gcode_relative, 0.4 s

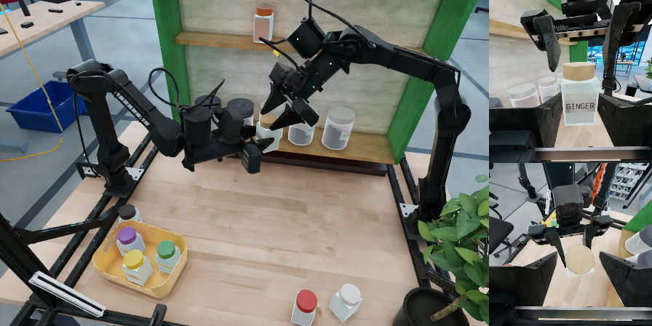R 11 -1 330, -31 65 -69, 91 42 0, 66. L 6 7 282, 57 -82 -4, -82 -57 -1, 44. Camera -593 -34 717, 74 11 -66, 16 -99 1

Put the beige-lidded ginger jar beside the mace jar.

T1 G91 G1 X9.9 Y-27.7 Z27.4 A0.5 B-0.5 C3.3 S66.1
T2 G91 G1 X0.0 Y0.0 Z0.0 A0.0 B0.0 C0.0 S25.8
